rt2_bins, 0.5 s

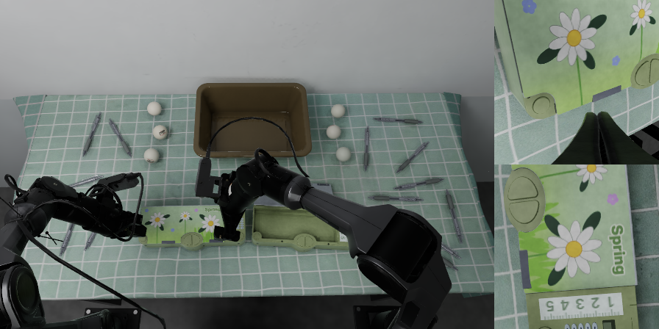R 240 55 101, -7 33 -94, 99 -9 -11, 99. L 205 235 103, -3 -54 -84, -5 -84 54, 0. Camera 4 12 871, 42 -2 -91, -2 -100 1

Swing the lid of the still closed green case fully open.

0 126 137 126 128 129 128 0 128 137 128 128 128 128 255
